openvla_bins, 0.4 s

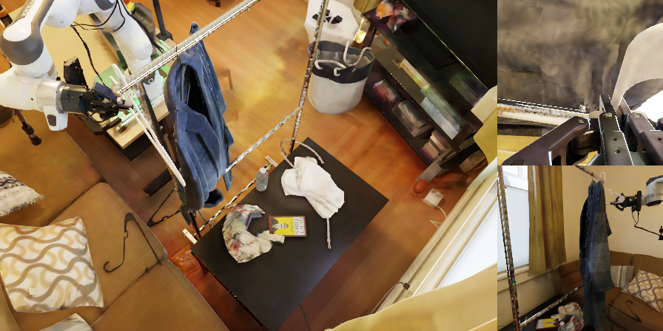R -323 -163 1010, 99 10 7, 12 -52 -85, 7. Camera 1827, 0 -46 -89

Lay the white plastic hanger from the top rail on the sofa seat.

106 108 137 128 128 128 0
